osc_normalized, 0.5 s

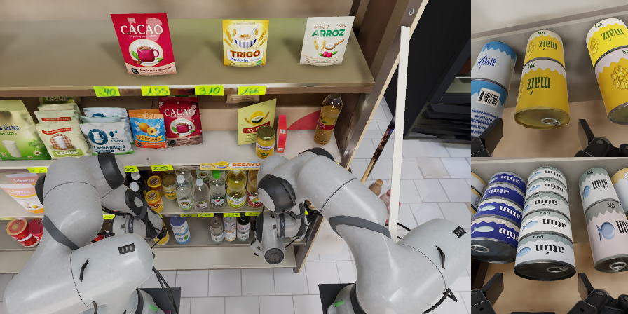R 472 -121 -472, 74 -2 -67, 3 100 0, 88. L 464 385 -504, 66 -11 -74, 18 98 1, 88. Camera -197 34 872, 61 -2 -80, -3 -100 0

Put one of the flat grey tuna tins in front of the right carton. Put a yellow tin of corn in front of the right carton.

[0.087, 0.002, -0.079, 0.003, 0.004, 0.002, -0.99, 0.072, -0.011, -0.077, 0.003, 0.001, 0.009, -0.99]
